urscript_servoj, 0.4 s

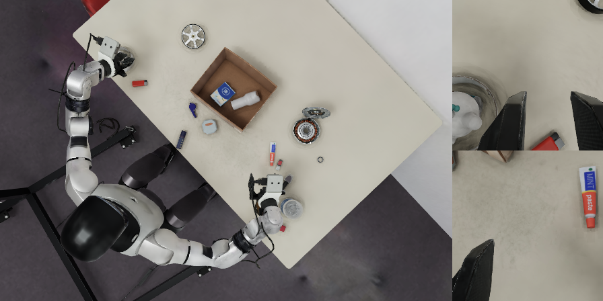R joints -31 -62 0 19 24 49 67, 340 -267 120, 57 52 -63, 57 -81 -15, 76. L joints -54 53 9 25 -34 85 -13, 385 316 139, 70 -4 -71, 11 -98 16, 26. Camera 295 -150 1186, 4 3 -100, 60 -80 0
servoj([-0.5476, -1.0900, -0.0035, 0.3301, 0.4196, 0.8586, 1.1659]) # right
rq_move(21) # right
servoj([-0.9370, 0.9279, 0.1610, 0.4367, -0.5859, 1.4811, -0.2185]) # left
rq_move(174) # left

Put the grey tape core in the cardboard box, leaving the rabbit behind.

servoj([-0.3370, -1.2300, -0.1097, 0.3223, 0.4333, 0.6796, 1.2966]) # right
servoj([-0.8066, 1.0707, 0.2105, 0.4242, -0.6044, 1.4683, -0.2949]) # left
